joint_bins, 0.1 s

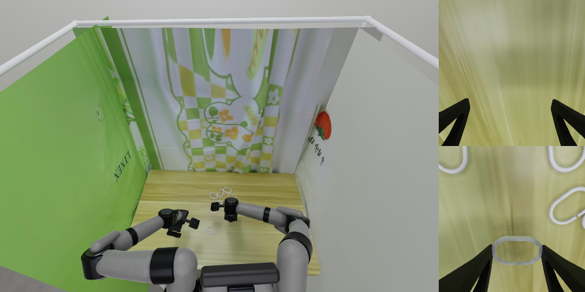R joints -44 22 -68 -102 -16 76 -60, 412 -28 51, 1 1 -100, 99 -17 1, 53. L joints -54 74 -76 -121 -14 25 -58, 344 243 92, 0 0 -100, -97 26 0, 88. Camera -123 40 1160, 70 -2 -72, -5 -100 -2

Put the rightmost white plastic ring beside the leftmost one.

128 128 128 128 128 128 128 120 128 128 128 128 128 128 128 254
